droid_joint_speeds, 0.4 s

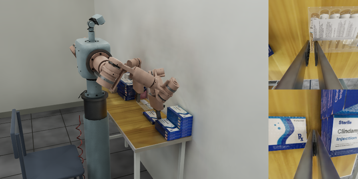R joints -33 83 22 -88 43 109 68, 403 -188 47, 17 -15 -98, -4 -99 14, 0. L joints -120 -99 147 -99 -23 121 -65, 387 154 57, 1 0 -100, -5 -100 0, 10. Camera -383 -1654 871, 35 87 -34, 93 -38 0

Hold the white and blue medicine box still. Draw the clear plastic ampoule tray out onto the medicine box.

[-0.07, 0.01, -0.03, 0.07, -0.06, -0.11, -0.02, 1.00, -0.04, -0.04, 0.08, 0.09, -0.04, -0.06, -0.07, 0.96]
